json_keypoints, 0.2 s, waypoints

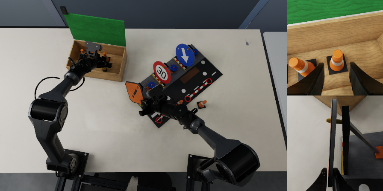R 286 -17 106, 35 67 -66, 62 -69 -37, 5. L 523 207 78, 66 -21 -73, -30 -96 1, 35. Camera 43 -14 970, 30 0 -95, 4 -100 1
{"right": {"points": [244.0, -97.2, 185.5, 278.3, -8.7, 111.1, 293.6, -25.9, 101.8]}, "left": {"points": [444.8, 232.4, 165.4, 515.3, 180.8, 78.8, 531.5, 233.1, 78.1]}}

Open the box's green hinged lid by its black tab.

{"right": {"points": [243.7, -96.5, 184.2, 284.4, -14.6, 105.9, 297.0, -28.9, 100.0]}, "left": {"points": [460.3, 226.0, 160.2, 533.3, 174.4, 75.6, 549.7, 226.9, 75.6]}}
